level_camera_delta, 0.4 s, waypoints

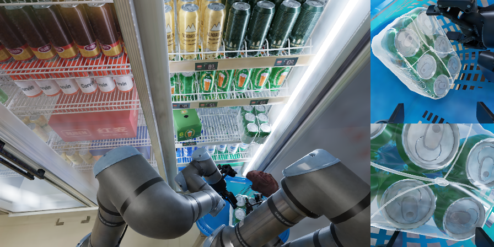R 385 1085 252, 7 97 24, -18 -23 96, 87. L 214 981 249, 48 74 -47, 45 -67 -60, 87. Camera 890, 0 80 60, 100 0 0

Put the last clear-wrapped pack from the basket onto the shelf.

R466497502505478511501 L493501501500500500501
